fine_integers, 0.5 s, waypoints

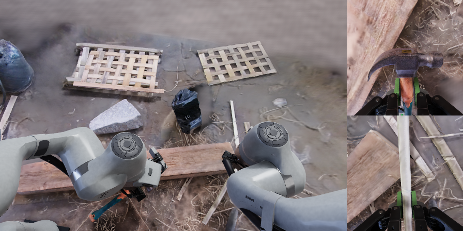R 335 -232 114, 2 2 -100, -43 -90 -2, 17. L 212 117 119, -10 10 -99, -69 -72 0, 24. Camera 83 -51 950, 46 8 -88, 16 -99 0
33543,-23198,11416,-30467,6831,-239,1659,21225,11689,11864,-28583,11410,2093,2356

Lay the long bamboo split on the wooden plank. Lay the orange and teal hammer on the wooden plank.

33399,-7005,11416,-26792,16943,524,27,27078,25327,11864,-25268,17802,2353,36
